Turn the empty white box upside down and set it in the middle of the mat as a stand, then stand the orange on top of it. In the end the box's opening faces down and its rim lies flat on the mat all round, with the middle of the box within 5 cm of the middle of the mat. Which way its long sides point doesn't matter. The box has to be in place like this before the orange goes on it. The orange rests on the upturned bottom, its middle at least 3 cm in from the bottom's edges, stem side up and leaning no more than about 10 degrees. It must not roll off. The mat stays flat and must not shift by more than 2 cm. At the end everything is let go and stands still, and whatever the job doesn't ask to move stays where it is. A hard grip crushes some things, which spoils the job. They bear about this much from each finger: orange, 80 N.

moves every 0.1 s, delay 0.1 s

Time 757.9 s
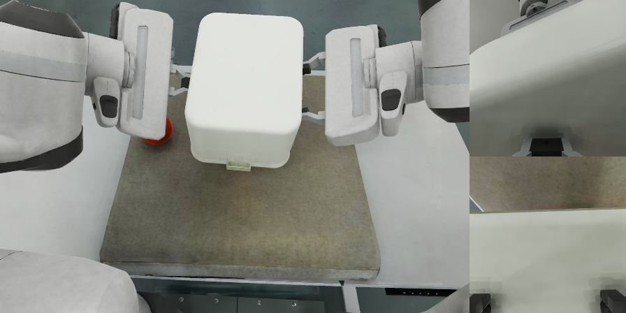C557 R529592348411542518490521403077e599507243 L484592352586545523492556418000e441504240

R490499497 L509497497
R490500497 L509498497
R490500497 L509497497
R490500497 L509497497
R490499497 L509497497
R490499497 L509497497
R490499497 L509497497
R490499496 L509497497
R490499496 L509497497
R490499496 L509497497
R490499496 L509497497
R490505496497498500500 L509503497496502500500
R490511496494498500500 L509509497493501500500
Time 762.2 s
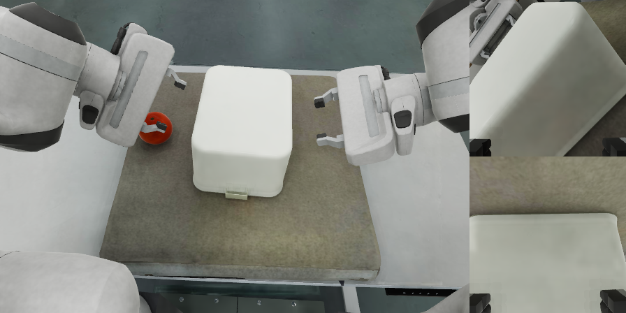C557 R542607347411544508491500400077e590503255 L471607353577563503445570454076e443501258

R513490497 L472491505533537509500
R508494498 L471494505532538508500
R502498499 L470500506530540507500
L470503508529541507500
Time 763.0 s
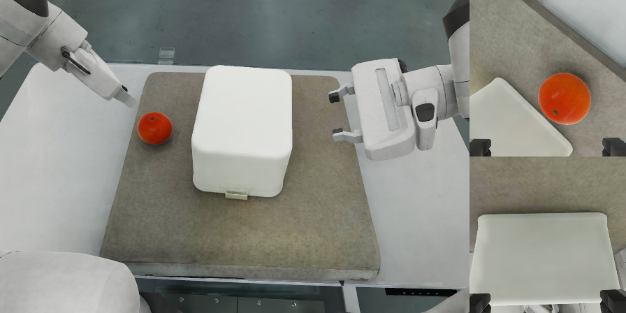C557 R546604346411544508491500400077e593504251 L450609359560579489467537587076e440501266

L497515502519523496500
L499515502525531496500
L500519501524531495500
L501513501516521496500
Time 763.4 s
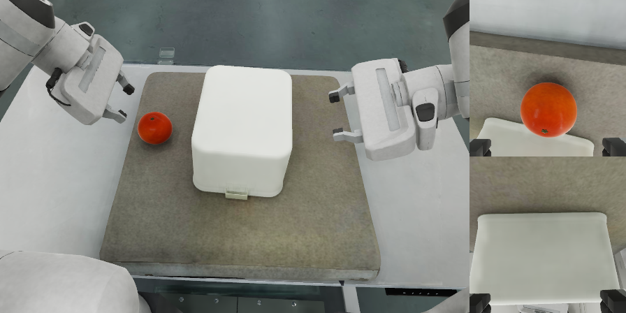C557 R546604346411544508491500400077e593504251 L449615359560579489507509599076e440501271

L502506501510512498500
L500502501505505499500
hold
hold
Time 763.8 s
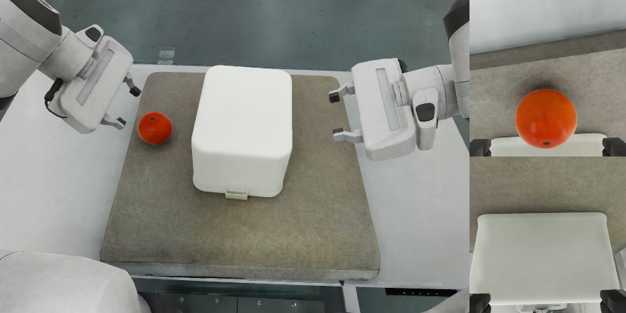C557 R546604346411544508491500400077e593504251 L449617359560579489517500598076e440502273

hold
hold
L504508499
L508514498
L514521497
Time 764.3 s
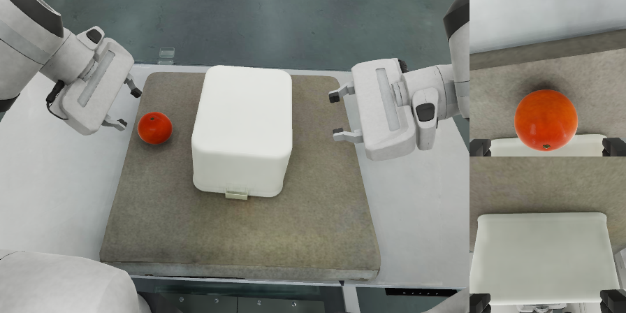C557 R546604346411544508491500400077e593504251 L450619359560579490517500598076e440502274

L516523497
L515521497
L513518498
L509510500
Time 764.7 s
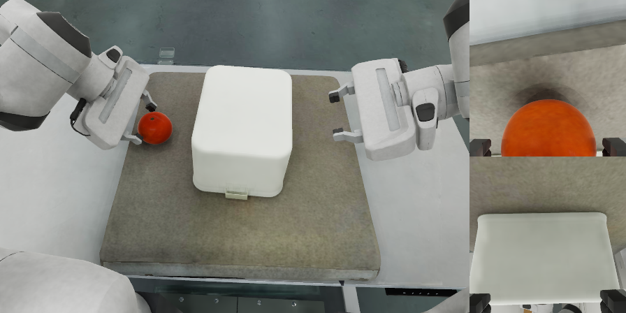C557 R546604346411544508491500400077e593504251 L457628358560579489517500598076e442503280

L506507500
L502503500
hold
hold
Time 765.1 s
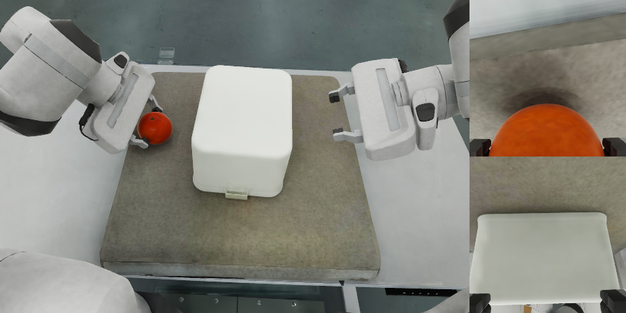C557 R546604346411544508491500400077e593504251 L458630357560579490517500598076e443503282

hold
L500500500500500500495
L500500500500500500495
L500500500500500500493
L500500500500500500493
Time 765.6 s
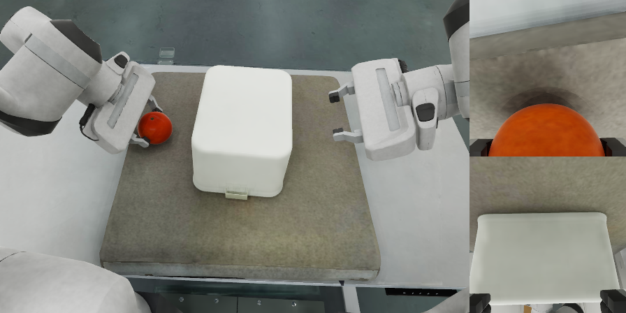C557 R546604346411544508491500400077e593504251 L459630358560579490517500598071e443503282

L500500500500500500495
L500500500500500500495
L500493500500500500506
L500487500
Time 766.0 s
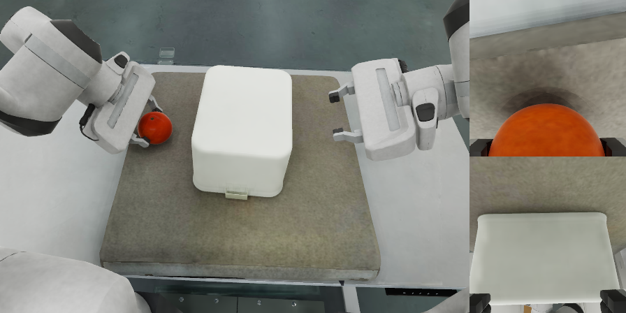C557 R546604346411544508491500400077e593504251 L459630358560579490517499598071e442503280

L502470499
L503458498
L508446497
L512443496
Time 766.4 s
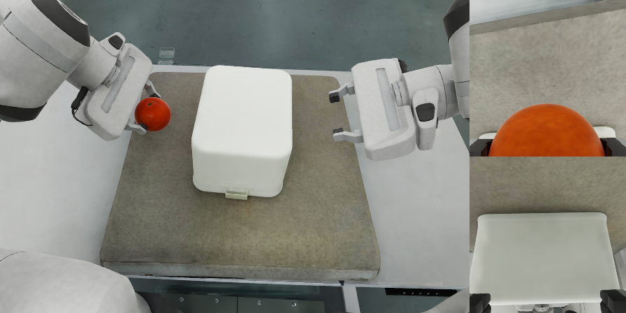C557 R546604346411544508491500400077e593504251 L460614358561579490517499599071e441501268

L521445496
L526448495
L536457494
L543463493
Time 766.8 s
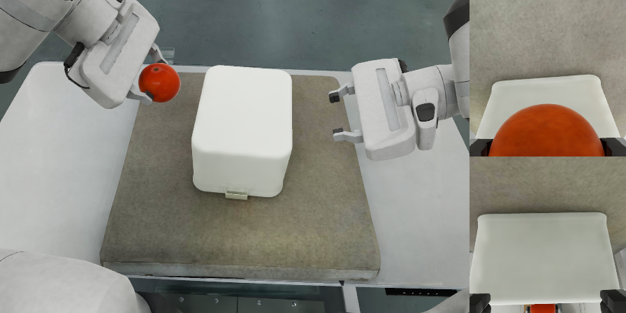C557 R546604346411544508491500400077e593504251 L472592356561579490518499598071e440502253

L551476493
L554486492
L550500493
L545508494
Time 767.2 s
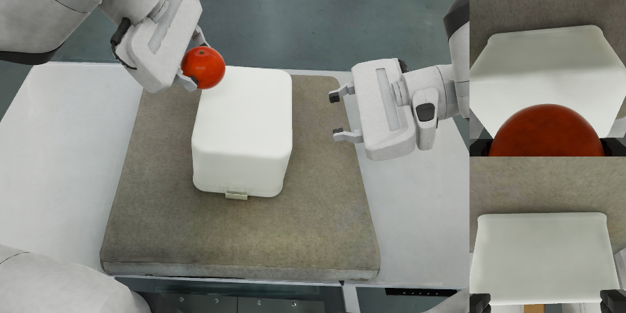C557 R546604346411544508491500400077e593504251 L494585353560579489518500598071e441502249

L534516496
L529518498
L519517499
L514515499
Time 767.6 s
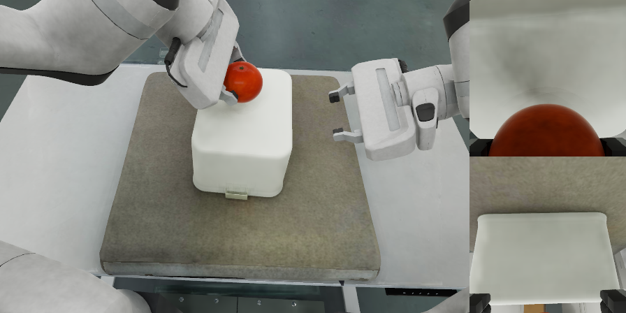C557 R546604346411544508491500400077e593504251 L506593351560579489517500598071e443502253

L507511500
L504507500
L502502500
hold
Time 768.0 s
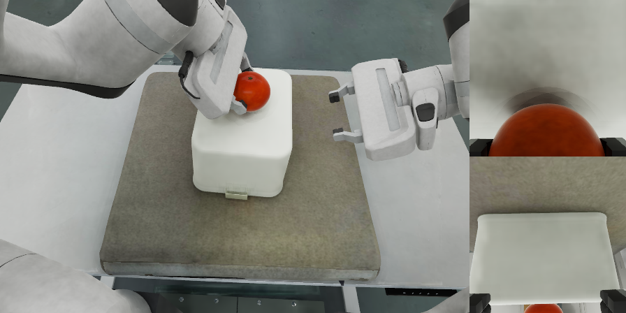C557 R546604346411544508491500400077e593504251 L508596351560579490517500598071e444501255

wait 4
L500500500500500500514
L500500500500500500508
L500500500500500500506
hold
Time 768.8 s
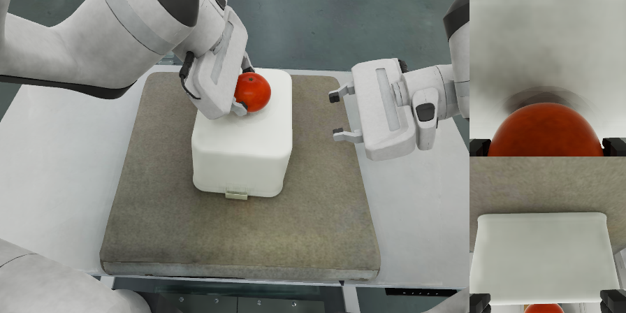C557 R546604346411544508491500400077e593504251 L508596351560579490517500598076e444501255

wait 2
L497496500
L494493501
L488484502
L483479502
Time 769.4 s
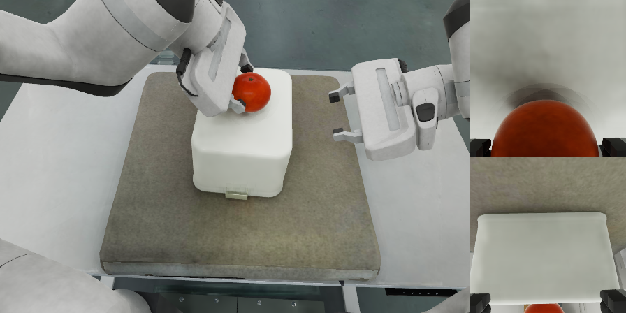C557 R546604346411544508491500400077e593504251 L506593352561579490517499599076e443502253

L478472503
L476471503
L481477503
L487485501
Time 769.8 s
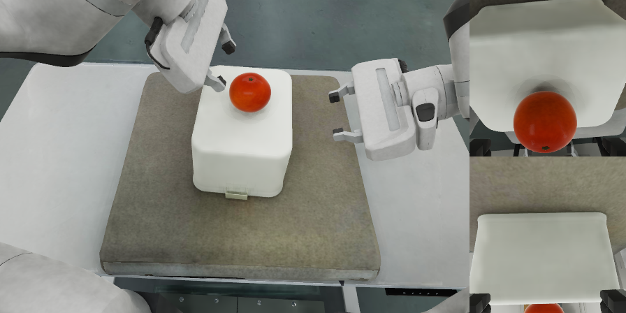C557 R546604346411544508491500400077e593504251 L497581353561579490517499599076e441502248

L495495500
L498499499
hold
hold
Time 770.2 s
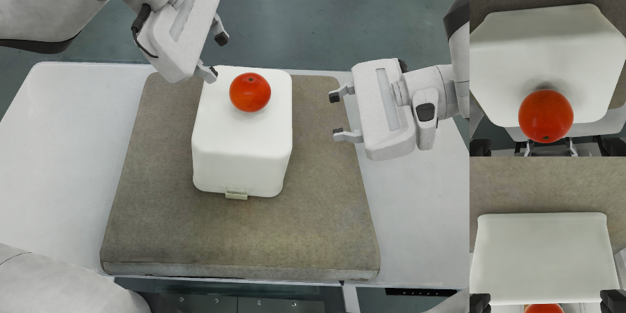C557 R546604346411544508491500400077e593504251 L496580353561579490517499598076e441503247

hold
hold
hold
hold
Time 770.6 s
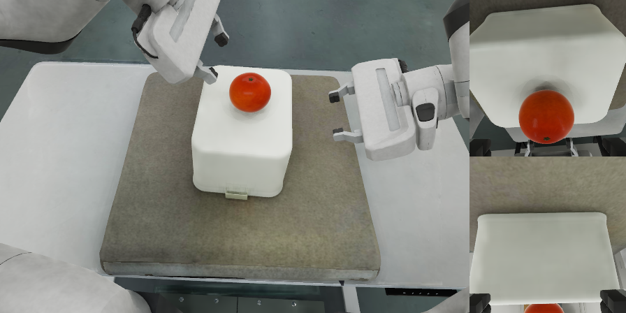C557 R546604346411544508491500400077e593504251 L496580353560579490517500598076e441503247

hold
hold
hold
hold
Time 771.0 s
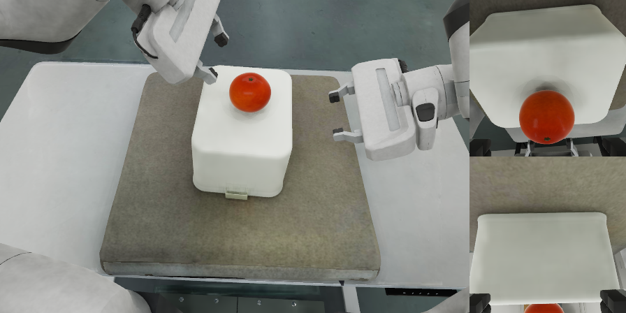C557 R546604346411544508491500400077e593504251 L496580353560579490517500598076e441503247

hold
hold
hold
hold
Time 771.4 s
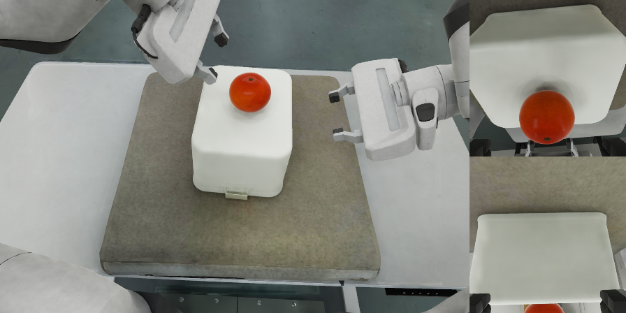C557 R546604346411544508491500400077e593504251 L496580353560579490517500598076e441503247

done
